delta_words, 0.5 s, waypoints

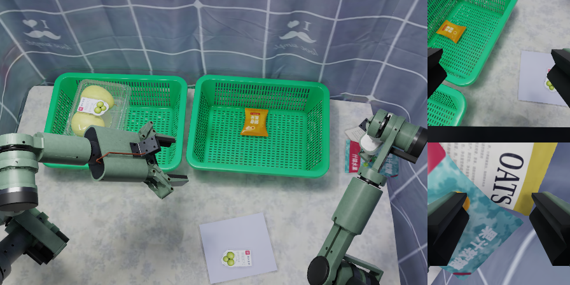R 425 1143 537, 34 89 30, 67 -45 59, 48. L -70 896 380, 68 70 22, 31 0 -95, 74. Camera 1180, 0 91 42, 100 0 0

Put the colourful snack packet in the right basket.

R down 3 near 22 tipaway 0 open 2 L right 2 down 1 tipaway 0 open 1
